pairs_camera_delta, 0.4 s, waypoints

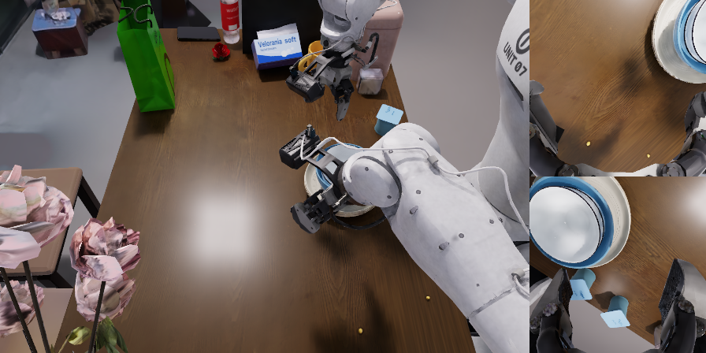R 140 -154 896, -8 77 63, -63 -53 57, 86. L 110 46 747, -25 24 94, 74 -58 35, 120. Camera 819, 0 -61 -79

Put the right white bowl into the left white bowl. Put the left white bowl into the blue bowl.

R: position x=-4 y=-14 z=-5 rotation rx=+0.1 ry=-0.5 rz=+0.3 grip=+34 | L: position x=+0 y=+1 z=+1 rotation rx=-0.1 ry=+0.0 rz=+0.1 grip=+1
